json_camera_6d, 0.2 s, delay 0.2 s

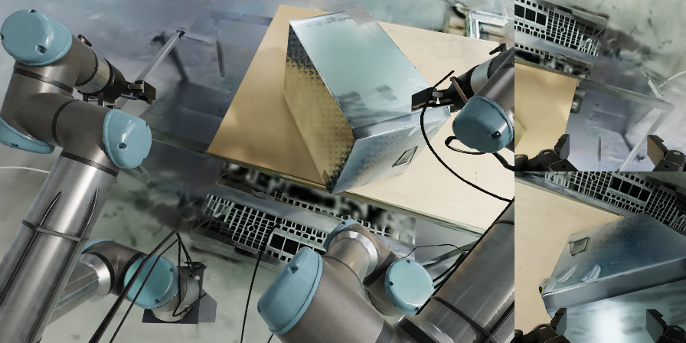R 419 -153 689, 0 4 100, -100 -3 0, 88. L -306 -176 704, 1 3 100, -100 -2 1, 88. Camera 933, 0 -51 -86
{"right": {"position": [0.419, -0.153, 0.689], "rotation": [-0.030, 0.999, -0.037, -1.000, -0.030, -0.001], "gripper": 0.088}, "left": {"position": [-0.306, -0.176, 0.704], "rotation": [-0.020, 0.999, -0.028, -1.000, -0.020, 0.009], "gripper": 0.088}}

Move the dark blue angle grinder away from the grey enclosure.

{"right": {"position": [0.472, -0.193, 0.712], "rotation": [-0.200, 0.970, -0.138, -0.976, -0.210, -0.059], "gripper": 0.088}, "left": {"position": [-0.306, -0.176, 0.704], "rotation": [-0.020, 0.999, -0.028, -1.000, -0.020, 0.009], "gripper": 0.088}}
